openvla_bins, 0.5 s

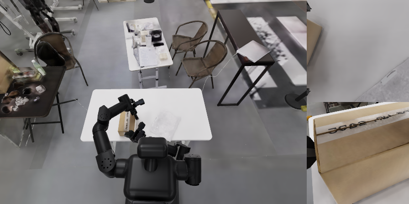R -239 287 1360, -66 11 75, 61 67 43, 0. L -158 130 1479, 25 58 77, 36 68 -63, 107. Camera 1359, -1 -57 -83

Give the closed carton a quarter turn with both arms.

123 128 128 128 128 128 0 129 129 126 129 133 133 255
